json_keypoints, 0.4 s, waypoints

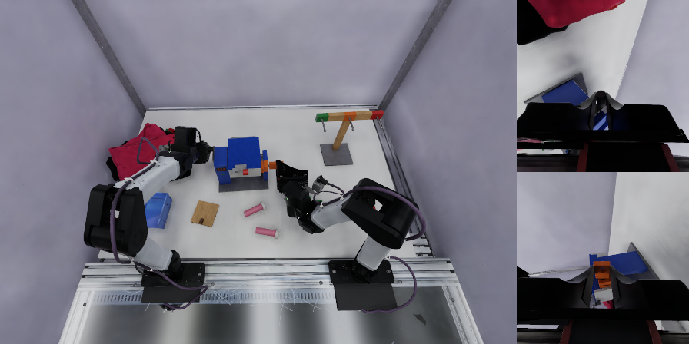R 341 -56 131, 99 1 -17, -17 -1 -99, 30. L 425 217 127, 69 4 -72, 72 4 69, 18. Camera -114 14 860, 51 1 -86, -1 -100 -2
{"right": {"points": [222.4, -57.5, 151.2, 344.9, -55.8, 155.1, 336.3, -56.3, 106.1]}, "left": {"points": [341.4, 211.8, 213.4, 438.3, 217.6, 140.2, 411.0, 216.1, 113.8]}}

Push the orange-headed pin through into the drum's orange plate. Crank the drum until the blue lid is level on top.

{"right": {"points": [223.1, -50.6, 151.1, 342.9, -46.7, 139.4, 339.3, -46.8, 119.7]}, "left": {"points": [341.4, 211.8, 213.6, 431.8, 217.3, 134.2, 417.5, 216.5, 120.3]}}
